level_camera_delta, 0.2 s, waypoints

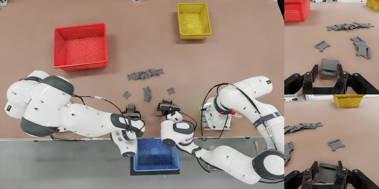R 176 1112 292, 9 60 80, 99 1 -11, 51. L -77 1104 238, -2 59 81, 100 -1 4, 51. Camera 1128, 0 95 30, 100 0 0

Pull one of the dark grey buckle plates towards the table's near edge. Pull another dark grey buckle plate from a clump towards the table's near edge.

R494487466504492498475 L510495468502495502475
